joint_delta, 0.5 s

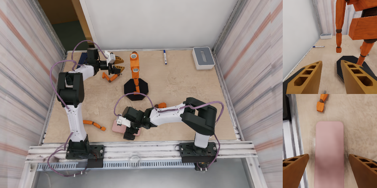R joints 70 103 54 -11 -4 -8, 127 76 35, 10 49 -87, 98 -20 0, 93. L joints -4 125 85 4 74 40, 483 107 161, 15 -98 -15, -99 -14 -9, 43. Camera -171 4 939, 50 -1 -87, -2 -100 0

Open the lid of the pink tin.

R500500500500500500499 L482506503445528514499
